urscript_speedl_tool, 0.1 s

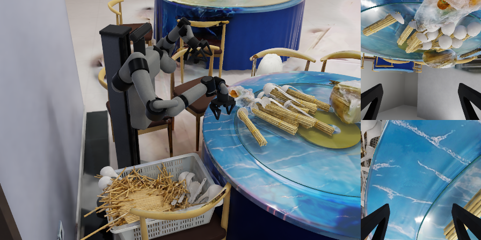R 214 1004 1509, 8 100 -5, 80 -3 60, 72. L 152 827 1821, 73 61 -29, 35 3 94, 89. Camera 1136, 0 56 83, 100 0 0

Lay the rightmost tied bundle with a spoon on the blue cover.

speedl(in_tool([-0.009, 0.254, 0.019, 0.05, -0.06, 0.65]), a=5) # right
rq_move(63) # right
speedl(in_tool([0.000, 0.000, 0.000, 0.00, 0.00, 0.00]), a=5) # left
rq_move(2) # left
